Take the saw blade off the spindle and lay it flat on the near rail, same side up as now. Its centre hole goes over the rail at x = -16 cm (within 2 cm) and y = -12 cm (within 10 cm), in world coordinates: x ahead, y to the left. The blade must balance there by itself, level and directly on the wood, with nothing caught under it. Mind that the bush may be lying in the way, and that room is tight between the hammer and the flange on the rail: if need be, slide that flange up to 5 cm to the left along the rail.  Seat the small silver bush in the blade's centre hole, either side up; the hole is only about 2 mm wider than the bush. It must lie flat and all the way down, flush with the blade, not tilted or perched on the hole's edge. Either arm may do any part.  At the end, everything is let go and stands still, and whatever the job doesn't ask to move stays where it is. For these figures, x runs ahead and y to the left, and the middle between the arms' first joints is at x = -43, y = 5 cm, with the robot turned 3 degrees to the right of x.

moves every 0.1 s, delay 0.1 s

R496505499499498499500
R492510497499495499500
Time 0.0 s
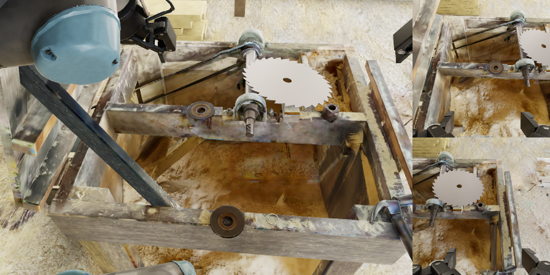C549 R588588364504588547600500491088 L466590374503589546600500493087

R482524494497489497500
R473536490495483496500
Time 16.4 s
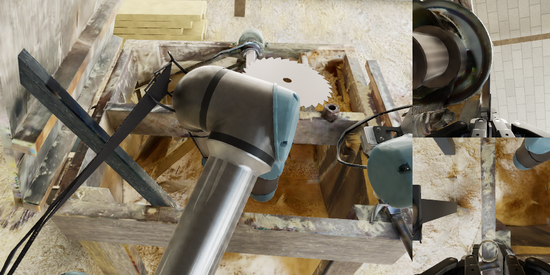C549 R582647335500600500511500599029 L551676445525513596515402510004

L500500500500500500495
L500500500500500500495
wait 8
L500497500
L500494500
L500486501
L500478501
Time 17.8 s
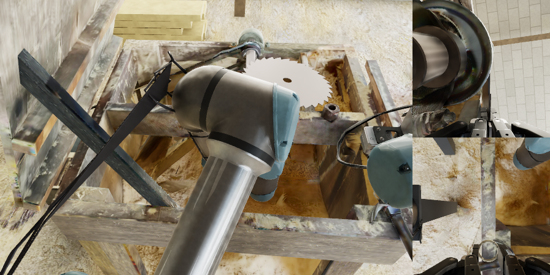C549 R582647335500600500511500599029 L551676445525514596515402510004

L500466501
L501456501500501500495
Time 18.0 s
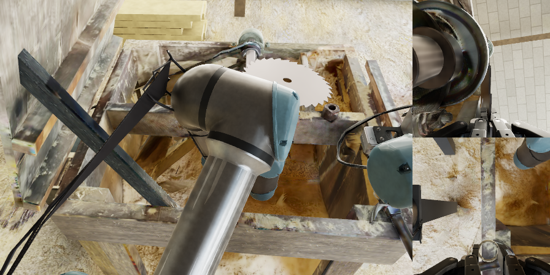C549 R582647335500600500511500599029 L551675445525514596516402511005

L504450499500504500495
L508448497498507500495
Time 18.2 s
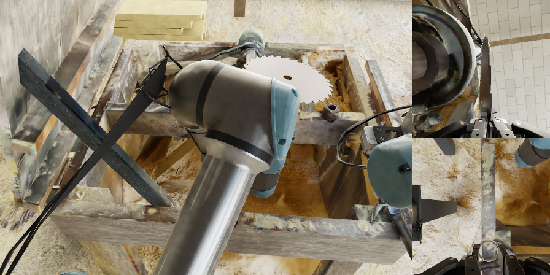C549 R582647335500600500511500599029 L551671445525515596516402511005

L513451492496513501495
L518454489494518501495
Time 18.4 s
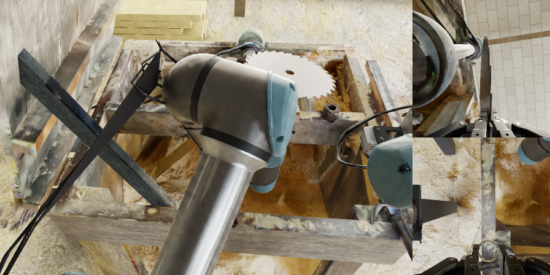C549 R582647335500600500511500599029 L552665445527516595517402511005

L523458484492524502495
L526461481490528502495
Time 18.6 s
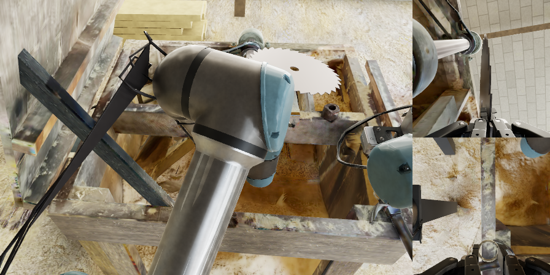C549 R582647335500600500511500599029 L554660444533518592518402513005

L528464478489531502495
L529466476488532502495
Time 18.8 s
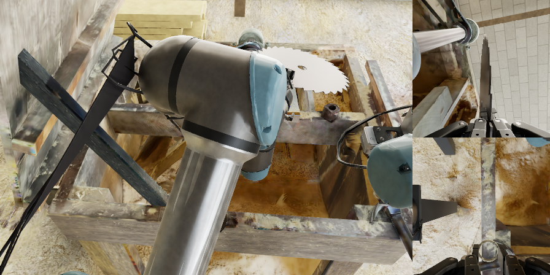C549 R582647335500600500511500599029 L557656442543523587521403515005

L528469473489533503495
L526471471490533503495
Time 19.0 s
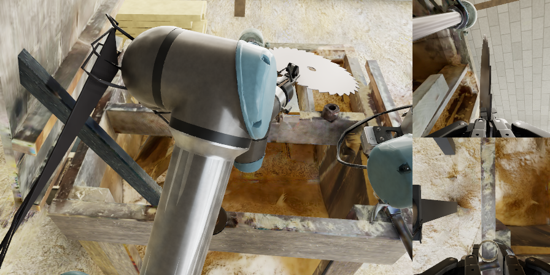C549 R582647335500600500511500599029 L560653440554528579524404517005

L523474469491533503495
L519477467492533502495
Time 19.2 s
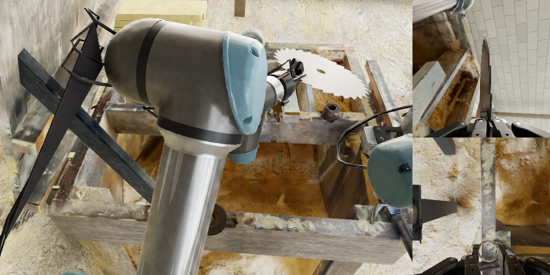C549 R582647335500600500511500599029 L564650436564532570528406518005

L515481465493533502495
L512483463494533501495
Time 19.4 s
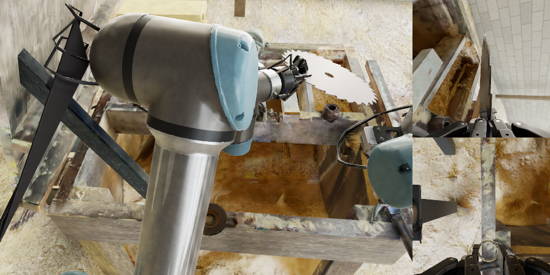C549 R582647335500600500511500599029 L566648434570535562531407518005

L509486461495533501495
L507487460495533501495
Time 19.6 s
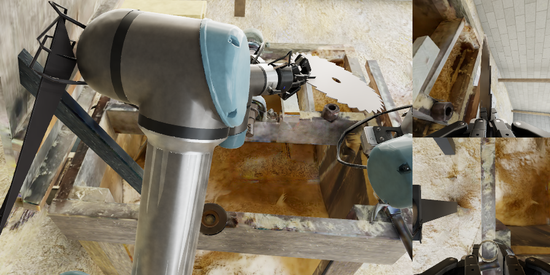C549 R582647335500600500511500599029 L568646429579538548535408516005

L503489457496534500495
L499491454497534500495
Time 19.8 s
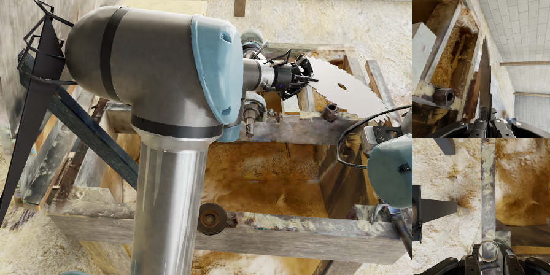C549 R582647335500600500511500599029 L569646424585540535538408513005

L493493450498534498495
L488495447499534498495
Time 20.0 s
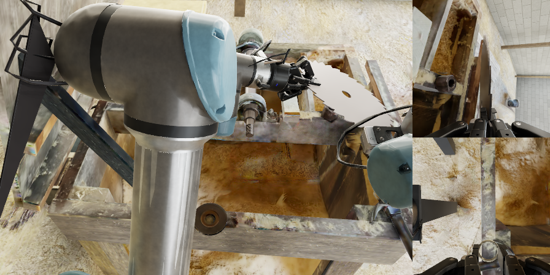C549 R582647335500600500511500599029 L569645419588541522540409509005

L483497444499534496495
L479499442500534495495
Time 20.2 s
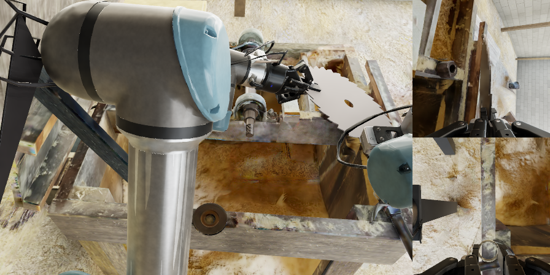C549 R582647335500600500511500599029 L568645413591541509541409504005

L475503441499532494495
L472505441499531492495
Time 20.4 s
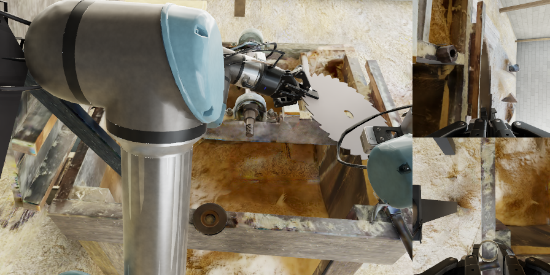C549 R582647335500600500511500599029 L565646406591541495541409499005

L469509441498529490495
L466513441497528489495
